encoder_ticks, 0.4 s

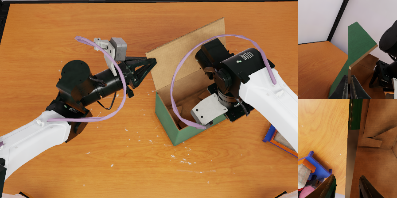R joints 28 94 80 -76 15 -91, 276 -206 143, 13 -23 -96, 87 49 0, 29. L joints -30 89 45 45 32 -27, 348 0 250, 47 -88 0, -78 -42 46, 2. Camera -7 -6 850, 40 2 -92, 0 -100 -2
2365,3116,2958,1183,2224,1011,29,1710,3063,2562,2555,2412,1737,2

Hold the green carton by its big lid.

2382,3113,3062,1087,2213,1061,30,1711,3066,2560,2561,2415,1736,0
